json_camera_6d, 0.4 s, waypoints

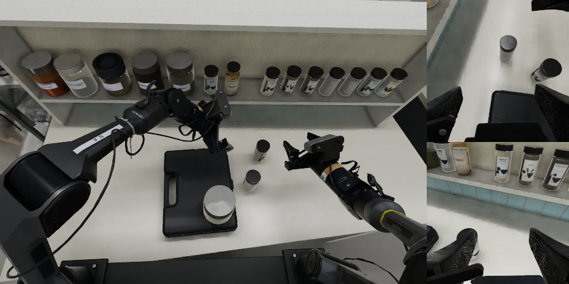R 251 -2 627, -29 -57 77, 94 -31 12, 71. L 29 -27 631, 58 27 77, 26 84 -48, 99. Camera 694, 3 -51 -86
{"right": {"position": [0.251, -0.002, 0.627], "rotation": [-0.170, -0.760, -0.627, 0.943, -0.311, 0.121], "gripper": 0.071}, "left": {"position": [0.029, -0.027, 0.631], "rotation": [0.776, -0.477, -0.412, 0.259, 0.837, -0.482], "gripper": 0.099}}

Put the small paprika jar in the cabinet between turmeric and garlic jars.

{"right": {"position": [0.206, 0.041, 0.687], "rotation": [-0.241, -0.679, -0.693, 0.638, -0.649, 0.415], "gripper": 0.070}, "left": {"position": [-0.090, -0.043, 0.587], "rotation": [0.628, -0.703, -0.335, 0.619, 0.711, -0.332], "gripper": 0.099}}
